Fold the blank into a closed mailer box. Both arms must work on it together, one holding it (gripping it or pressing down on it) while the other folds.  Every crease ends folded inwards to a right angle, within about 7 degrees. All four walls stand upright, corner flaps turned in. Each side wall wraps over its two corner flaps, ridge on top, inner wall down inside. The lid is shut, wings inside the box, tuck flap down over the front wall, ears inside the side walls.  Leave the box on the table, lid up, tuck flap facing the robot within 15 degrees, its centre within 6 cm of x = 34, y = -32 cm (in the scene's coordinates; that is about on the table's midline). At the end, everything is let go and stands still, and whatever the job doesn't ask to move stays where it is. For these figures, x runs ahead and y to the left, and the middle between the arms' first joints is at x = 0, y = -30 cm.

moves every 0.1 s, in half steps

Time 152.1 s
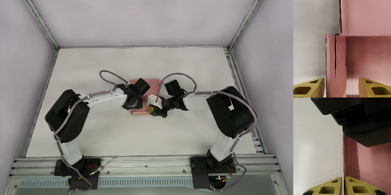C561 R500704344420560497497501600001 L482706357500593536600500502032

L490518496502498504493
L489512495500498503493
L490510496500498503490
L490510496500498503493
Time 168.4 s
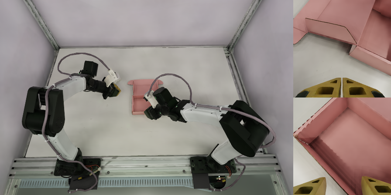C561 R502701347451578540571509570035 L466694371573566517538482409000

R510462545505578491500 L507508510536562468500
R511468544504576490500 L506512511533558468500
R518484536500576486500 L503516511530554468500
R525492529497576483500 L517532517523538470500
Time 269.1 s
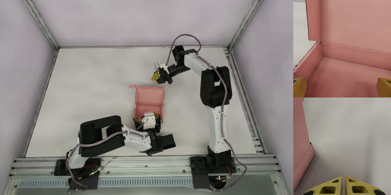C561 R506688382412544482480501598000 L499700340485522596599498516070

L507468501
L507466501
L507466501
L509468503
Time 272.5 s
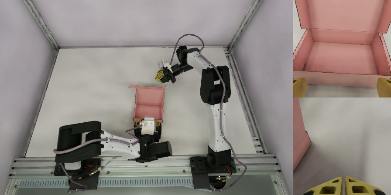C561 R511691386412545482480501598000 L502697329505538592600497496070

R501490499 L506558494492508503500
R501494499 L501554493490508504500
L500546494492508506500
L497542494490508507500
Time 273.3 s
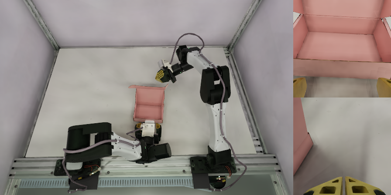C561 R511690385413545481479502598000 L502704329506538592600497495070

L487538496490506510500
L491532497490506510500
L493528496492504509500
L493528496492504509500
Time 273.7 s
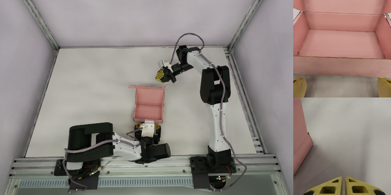C561 R511690385413545481479502598000 L502706329506538592600498495070

L493526496492504509500
L493524496490504507500
L493520496492504506500
L494516497494504506500
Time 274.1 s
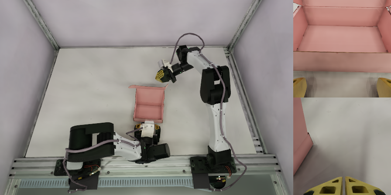C561 R511690385412545481480502598000 L501708328506541591600500494070

L497510497496502504500
L501504499
L500500500
hold
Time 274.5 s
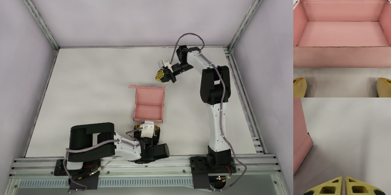C561 R511690385412544481480502598000 L501709328506543590600502493070

hold
L506498514501502499500
L512498528
L509498539
L507500542500498500500
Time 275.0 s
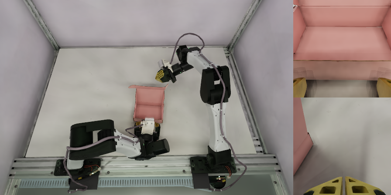C561 R511690385412544481480502598000 L501709333505543590600502494070

L505502541500496500500
L509502539500496500500
L515496542500494497500
L522490543501494493500
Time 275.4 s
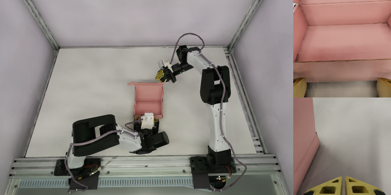C561 R511690385412544481480502598000 L499710339500543590600505498070

L519488541504494493500
L519490535504496493500
L519488524504498493500
L522480515510498490500
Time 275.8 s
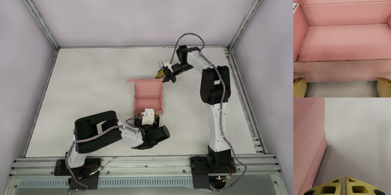C561 R511690385412544481480502598000 L499710344497543590600505501070

L521474509515498490500
L520478502518498490500
L514480494520498494500
L508484488523500497500
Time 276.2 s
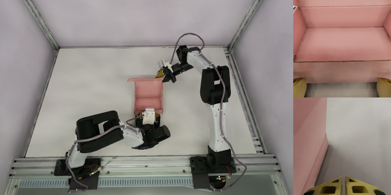C561 R511690385412544481480502598000 L501710345498539592600502501070

L504486484521500498500
L502486486517500500500
L504484493514498497500
L504482496511498497500
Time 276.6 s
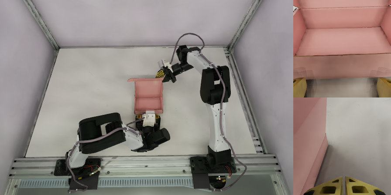C561 R511690385412544481480501598000 L501710344499535594600502500070

L501484496510498498500
L501488496510498498500
L500488494510498498500
L500490494507498498500
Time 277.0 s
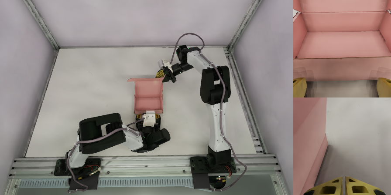C561 R511690385412544481480501598000 L501709343499533595600502501070

L501494496
hold
hold
hold
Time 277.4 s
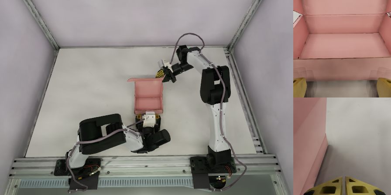C561 R511690385412544481480501598000 L501708343498531595600502501070

hold
hold
R498496487503500494500 L503500503500498500500
R495492473504500490500 L503500506499494501500
R495486456505502486500 L506498506
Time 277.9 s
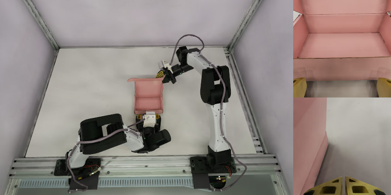C561 R512692384413545481480503598000 L502708343498531595600502502070

R495470448508502483500 L506496506500496500500
R490454444514502480500 L497500503
R489454442517502480500 L493502502
R493474435514502477500 L493502502
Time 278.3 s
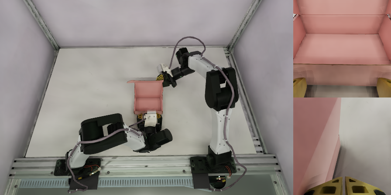C561 R511687375415550483481502598000 L503708344497531595600501503070

R498490435512502476500 L493500502
R501506438512502478500 L494502500
R500514439512502478500 L494502500
R500522448512504481500 L496500502
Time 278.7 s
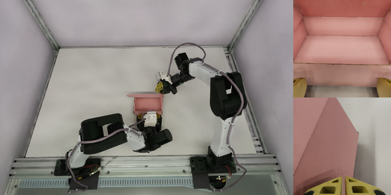C561 R511689364419557483481503598000 L502708343497531595600502503070

R498526456514506483500
R496528469515514484500
R497530477514522486500
R497524486514524488500
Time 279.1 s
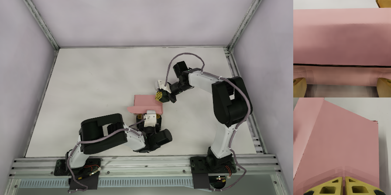C561 R511696356422561486487505599000 L502708343496531595600503503070

R498518496514524491500
R499510504515520493500
R500504503514516494500
R500502500511510494500
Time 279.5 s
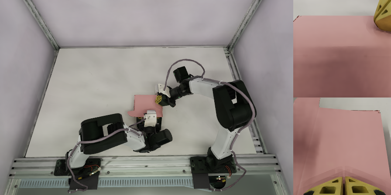C561 R511699355422562493495504600000 L502708343496531595600503503070

R500500494511508494500
R501502490508506494500
R502504486507506493500
R502506486507504493500
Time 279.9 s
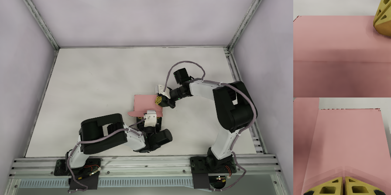C561 R511700354422562495497504600000 L502708343496531595600503503070

R503504489507504493500
R504502490505502491500
R504500490505502491500
R504500490505502491500
R504500490505502491500
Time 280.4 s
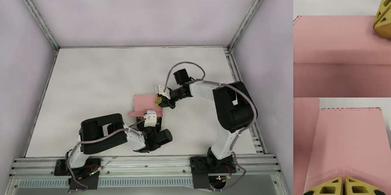C561 R511700354422562496498504600000 L502708343496531595600503503070

R504500490505502491500
R503500491505502491500
R503500497504502496500
hold
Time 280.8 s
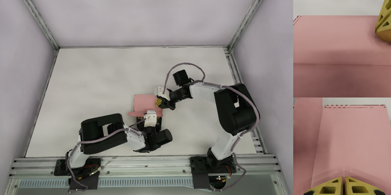C561 R511701352424565497498502600000 L502708343496531595600503503070

R502498504
R500498503
R499498504
R500498503
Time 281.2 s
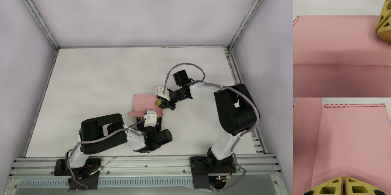C561 R511701352424565498498502600000 L502708343496531595600503503070

R500498503
hold
hold
hold
L488502475
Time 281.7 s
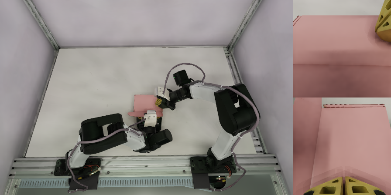C561 R511701353424565498499502600000 L502708343496531595600503503070

L476506450499498501500
L474500431500498506488
L474494423499500510488
L477480440498504520484
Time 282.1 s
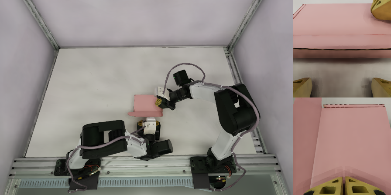C561 R511701353424565498499501600000 L502710334498532595600503501056

L482472455498510528490
L473466474494516544492
L467464485493520554500
L456468491492524564495
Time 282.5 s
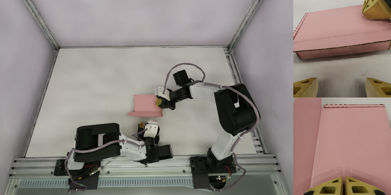C561 R511701353424565498499501600000 L501704330499532595598517495046

L446480490489526572500
L443488490486526575494
L446492490485526577500
L447490489483528575495
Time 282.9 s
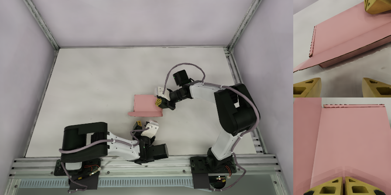C561 R511701353424565498499501600000 L495700329500534594588544484039

L447490489483528575500
L449492493486528572500
L453494497489526572500
L455500501492526572500
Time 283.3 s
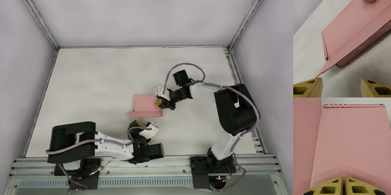C561 R511701353424565498499501600000 L491697328500536593569568473037

L458504504495526572500
L458504507496526571500
L461502507499526568500
L468498508500524564500
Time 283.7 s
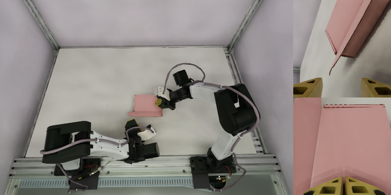C561 R511701353424565498499501600000 L486698329499537593538586466037

L472494509500524561500
L471492511503524558500
L466492512504522556500
L469494509502516541500
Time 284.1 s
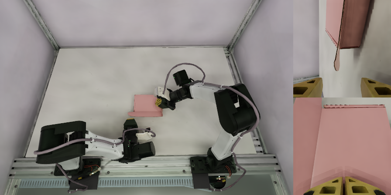C561 R511701353424565498498502600000 L482698329499536593508593464037

L476494508502510527500
L483492506502504513500
L487492505503502506500
L487494505
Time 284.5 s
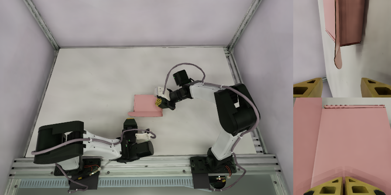C561 R511701353424565498498502600000 L481698330499536593499593464037

L487494505
L487494505
L487494505
L490494504
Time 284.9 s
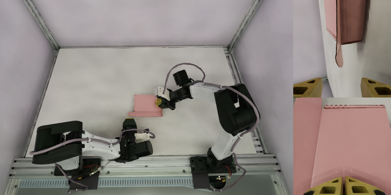C561 R511701353424565498498502600000 L480698330499535594498594465037

L494496503
hold
hold
hold
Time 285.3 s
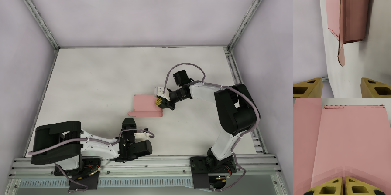C561 R511701353424565498498502600000 L479697330499535594499594465037

hold
L509502520501498484500
L518504534501498473500
L522504535501500470500
L526510531498504479500
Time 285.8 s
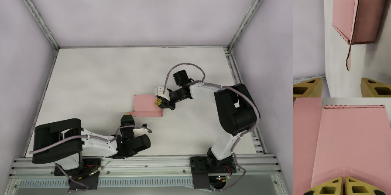C561 R511701353424565498498502600000 L478697335498532595508594468037

L526516525495508487500
L520524522493508496500
L515532517492508500495
L513536512492508503495
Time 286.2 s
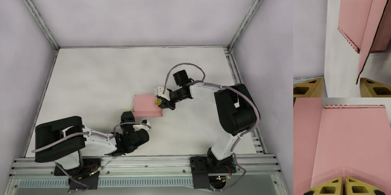C561 R511701353424565498498502600000 L478696340498531595512595470034

L512536511490508504500
L512536511492508503500
L514532505490508502500
L511532500490508502486
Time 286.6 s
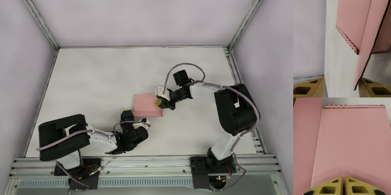C561 R511701353424565498498502600000 L477698342497531595511595470029

L510532496489508503486
L510530496490506502484
L510530496490506502490
L510530496490506502495
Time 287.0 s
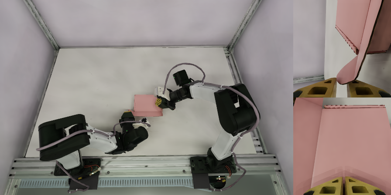C561 R511701353424565498498502600000 L477698342497531595511595470008

L510530496490506502500
L510530496490506502500
L510530496490506502500
L510526496490506502493
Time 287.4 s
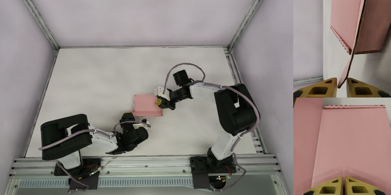C561 R511701353424565498498502600000 L478700341498533594509594467004

L508516497493504499493
L507506498
L504502498
hold
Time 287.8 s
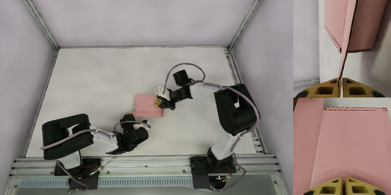C561 R511701353424565498498502600000 L478701341499535594510593465000

hold
hold
hold
hold
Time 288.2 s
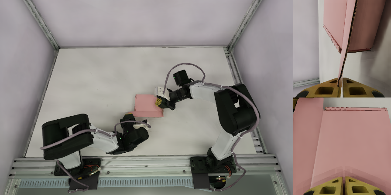C561 R511700353424565498498502600000 L478702341499536593509593464000

hold
hold
hold
L503500500501496484500
L503502500499492469500
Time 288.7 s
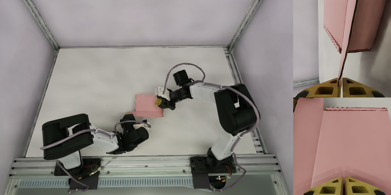C561 R511700353424565498498502600000 L478702341499536593512593464000

L503502500499490460500
L503504500499490458500
L501504499499490455500
L501504499499488455500
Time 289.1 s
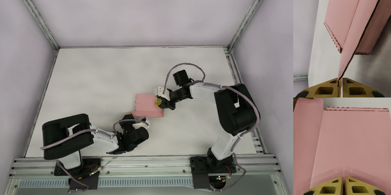C561 R511700353424565498498502600000 L479702341500537593529589465000

L499506499499486455500
L499508499500486456500
L500508497500486456500
L500508497500486456500
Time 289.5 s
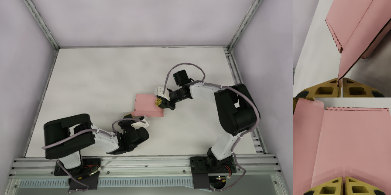C561 R511700353424565498498502600000 L479703341500537593547582467000

L501506496502486455500
L503506497502486455500
L504506496502486458500
L504504496502486458500
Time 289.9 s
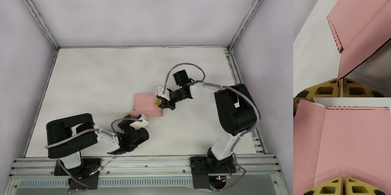C561 R511700353424565498498502600000 L479704341500537593563572471000

L506502497503484456500
L507500496503484456500
L510498496503486456500
L510498496503486456500
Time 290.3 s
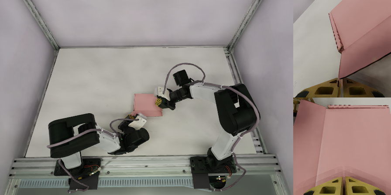C561 R511700353424565498498502600000 L479706340500538593577559476000

L511496497503486459500
L511496497505486457500
L513496498503486459500
L511496497503486459500
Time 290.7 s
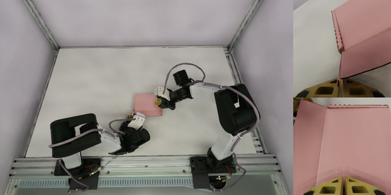C561 R511700353424565498498502600000 L480706340500538593587546481000

L511496497503484459500
L511496497503484459500
L510496496503484459500
L506498497503486462500
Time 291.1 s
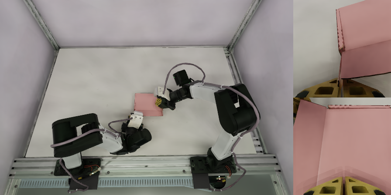C561 R511700353424565498498502600000 L482706340501537593596527488000

L504498496503486465500
L504498496503486465500
L507496496502484463500
L508494497502484463500
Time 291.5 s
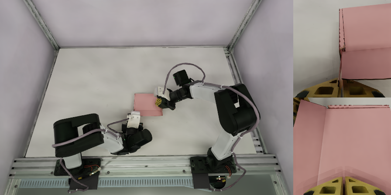C561 R511700353424565498498502600000 L483706340501538593600507496000

L507496498503486467500
L503498497502488474500
L500500494504494487500
L501496496504498496500
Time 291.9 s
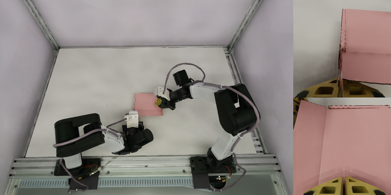C561 R511700353424565498498502600000 L484706340501538593600495501000

L498496496
L497496497
L497494497
L497494497
L497496497
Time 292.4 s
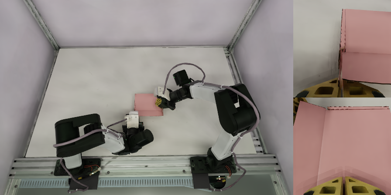C561 R511700353424565498498502600000 L484706340501538593600495501000

L496496499
L496496499
L494498500
L494500500
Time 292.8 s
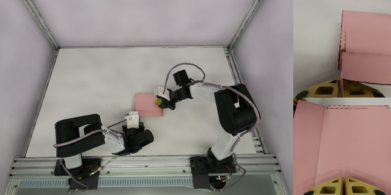C561 R511700353424565498498502600000 L484706340501536593600494501000

L494500500
hold
hold
hold
